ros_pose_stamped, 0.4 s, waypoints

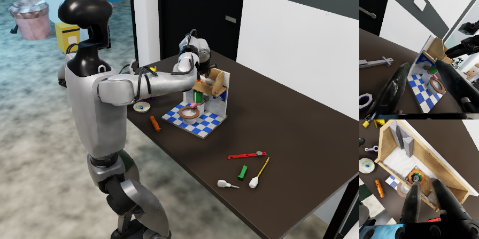R 392 -27 194, 37 32 -87, 89 -40 23, 17. L 301 142 145, 94 -32 8, -31 -77 55, 51. Camera -293 -829 783, 47 65 -60, 81 -58 0
right_pose: {position: {x: 0.3916, y: -0.0270, z: 0.1942}, orientation: {x: -0.797, y: -0.547, z: -0.252, w: 0.028}}
right_gripper: {position: 0.0173}
left_pose: {position: {x: 0.3011, y: 0.1421, z: 0.1454}, orientation: {x: 0.673, y: 0.090, z: 0.659, w: 0.324}}
left_gripper: {position: 0.0513}

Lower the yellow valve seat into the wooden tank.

right_pose: {position: {x: 0.3828, y: -0.0313, z: 0.2123}, orientation: {x: -0.797, y: -0.548, z: -0.253, w: 0.031}}
left_pose: {position: {x: 0.3190, y: 0.2457, z: 0.1361}, orientation: {x: 0.618, y: 0.383, z: 0.619, w: 0.297}}
left_gripper: {position: 0.0522}
